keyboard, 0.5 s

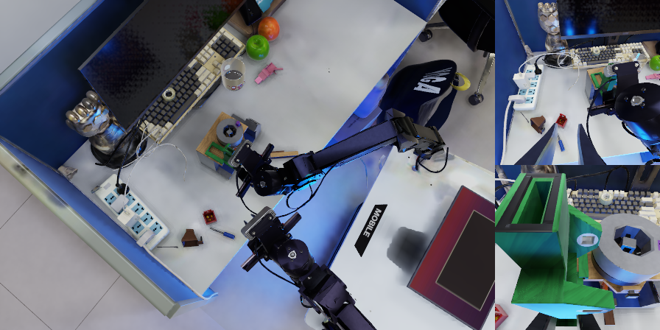R -33 1169 337, -73 52 46, 53 0 85, 16. L 7 992 145, -61 45 65, 73 -1 69, 19. Camera 1332, 0 96 27, 100 0 0

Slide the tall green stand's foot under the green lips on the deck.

R> a11 w7 x16
